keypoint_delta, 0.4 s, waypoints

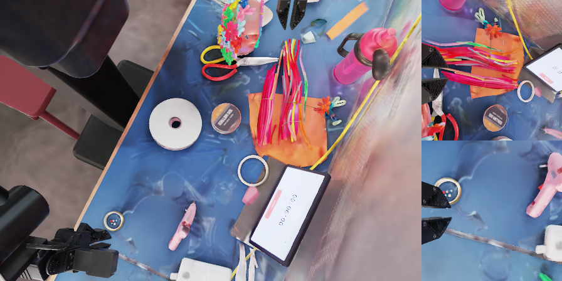R -270 796 -113, 17 99 -2, -13 1 -99, 12. L 195 690 426, 1 82 -57, -100 0 -1, 14. Camera 875, 0 98 18, 100 0 0

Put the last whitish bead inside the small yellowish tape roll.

R483486470521495502519495493 L500500500496500500505500500
